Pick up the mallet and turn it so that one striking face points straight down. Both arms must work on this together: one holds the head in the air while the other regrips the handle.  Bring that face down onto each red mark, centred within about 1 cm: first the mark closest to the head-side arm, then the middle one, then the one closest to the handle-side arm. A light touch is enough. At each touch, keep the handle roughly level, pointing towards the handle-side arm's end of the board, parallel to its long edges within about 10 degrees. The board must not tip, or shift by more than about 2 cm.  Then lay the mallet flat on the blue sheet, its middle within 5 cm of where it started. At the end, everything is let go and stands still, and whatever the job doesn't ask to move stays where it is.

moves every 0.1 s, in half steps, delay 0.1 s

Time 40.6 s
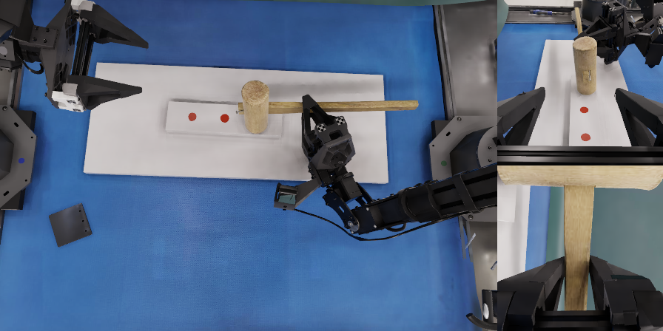C578 R532640307463512592489401508018 L470618309598517493494498400065

R490462434434500507490 L498506499
R485470421430502509490 L498506499
R482486405428502508490
R479494396430500506490 L498504499
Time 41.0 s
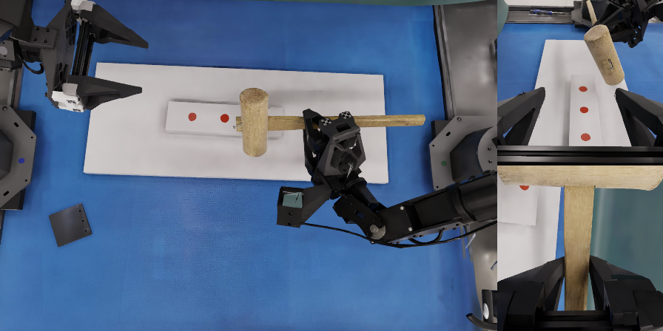C578 R531636296464544582491411544018 L470618309598517493494498400065

R479506390430500506490
R477514386430500509490 L498504499
R475526388428502508490 L498504499
R476534390430500506490
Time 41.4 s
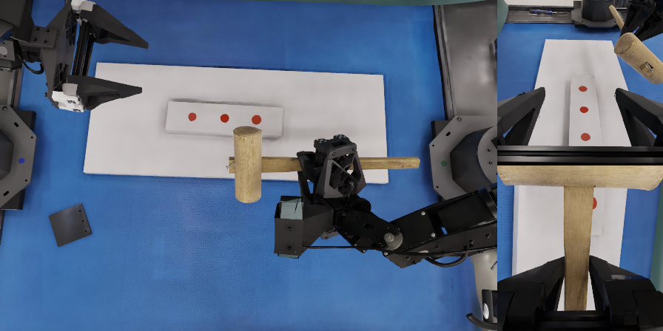C578 R528638277463573558494436577018 L470618309598517493494498400065

R475544398430500506490 L500504500
R477554409430500506490
R480558431437502507490 L500504500
R486564456445504503490
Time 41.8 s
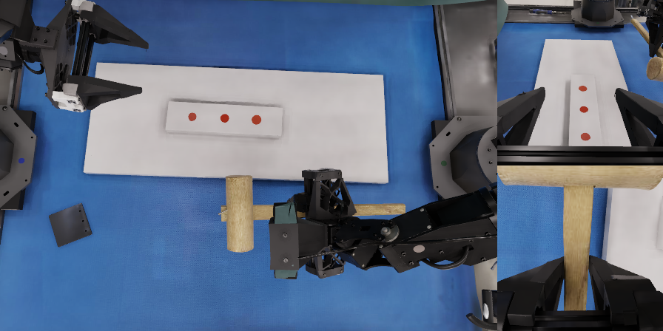C578 R525646259459589522495473596018 L470618309598517493494497400065

R494554478462504501490
R497542490473504499490
R498526499486504499490
R500518503494504498490
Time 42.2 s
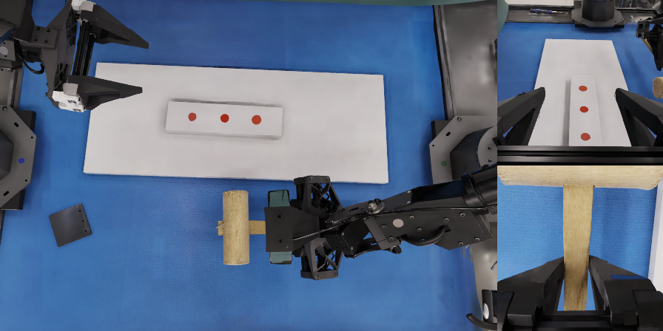C578 R524653253458591503496495600018 L470618310598517493494497400065

R501512506
R499510504
R501510506
R500508507
R499508504
R499510504
R499508504
R501510506
R499508504
R499508504
R499508504
R499508504
R499508504
R499508504
R500506503
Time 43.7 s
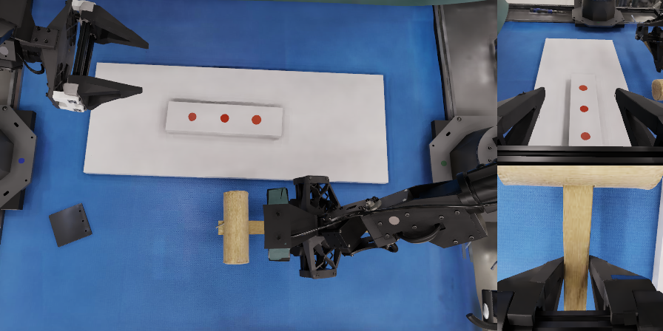C578 R524654253459591502497496600018 L470618310598517493494497400065

R500504503
hold
hold
R500508503
R500512500
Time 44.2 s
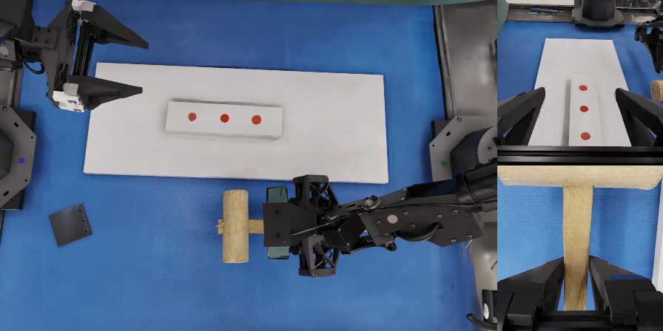C578 R524655254459591502497497600018 L470618310598517493494497400065

R500512500
R502514501
R500516500
R500514500
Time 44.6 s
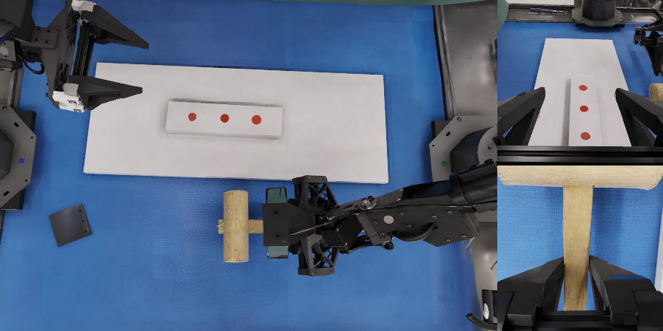C578 R524657254459591502497497600018 L470618310598517493494497400065

R499514502
R500516500
R500514500
R500516500
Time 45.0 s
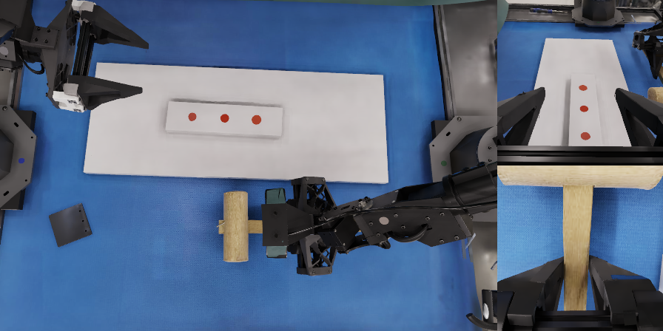C578 R524660254459591502497497600018 L470618310598517493494497400065

R500516500
R499514502
R499514502
R502516501
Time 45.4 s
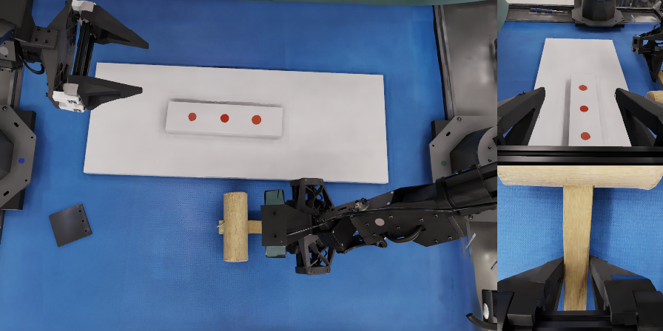C578 R524663254459591502497497600018 L470618310598517493494497400065

R502514501
R500514500
R502516501
R500500500
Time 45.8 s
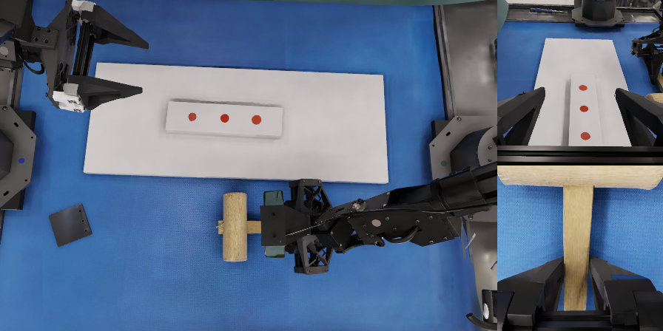C578 R523664254458591501496497600018 L470618310598517493494497400065

R500500500500500500490
hold
hold
R500500500500500500526
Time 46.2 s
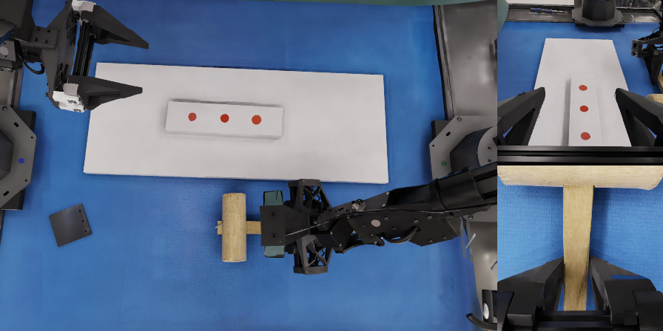C578 R523664254458591501496497600018 L470618310598517493494497400065

R500500500500500500526
R502502501500500500521
hold
hold
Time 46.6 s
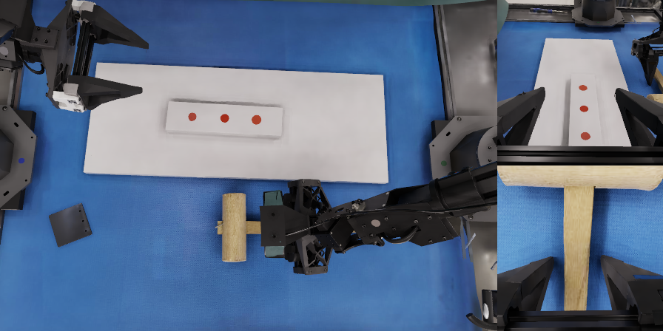C578 R523664253458591501496497600043 L470618310598517493494497400065

hold
hold
R504478501501500498522
R507454500501500498522
R513412500499500502512
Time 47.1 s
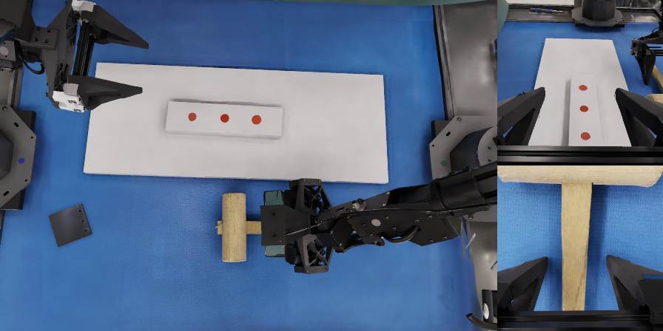C578 R524664254459591502496496600058 L470618310598517493494497400065

R514384495
R515384491
R515396491
R505432486
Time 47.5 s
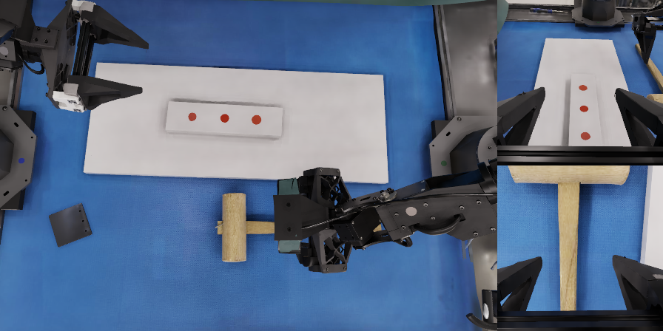C578 R527648256460592503498496600064 L470618310598517493494497400065

R499460484
R495480486
R493482487
R493482487
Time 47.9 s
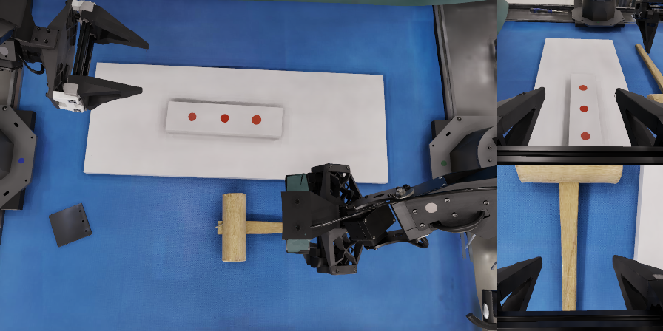C578 R529644256460592503499496600064 L470618310598517493494497400065

R491482485
R493482487
R493482487
R493482487
R493484487
R491482485
R491482485
R493482487
R493482487
R493482487
R491482485499496504500
R493482487
R491482485
R493484487
R491484485499496504500
R494484485
R494484485
R493484487499496504500
R493486487
R493484487
R493484487498496506500
R493484487
R493484487
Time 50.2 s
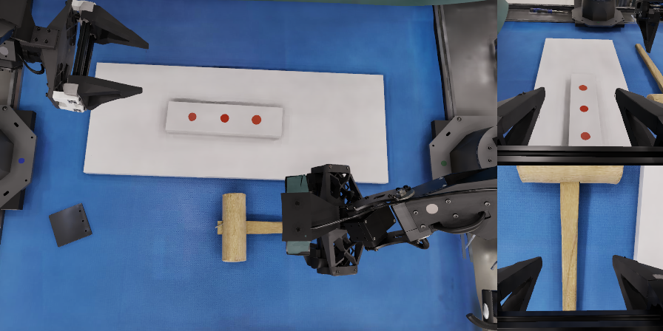C578 R529643255460592503498496600064 L470618310598517493494497400065

R493484490
R493484490
R494484488
R494486488
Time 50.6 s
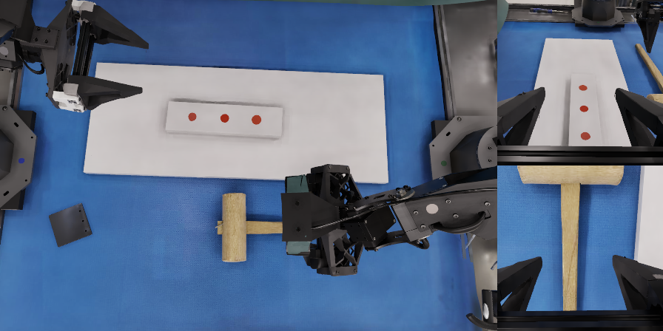C578 R528643255460591503498496600064 L470618310598517493494497400065

R494486488
R494486488
R494486488
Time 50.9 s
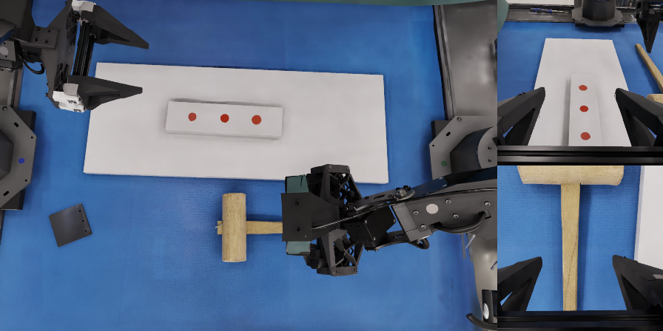C578 R528643255460591503498496600064 L470618310598517493494497400065

done
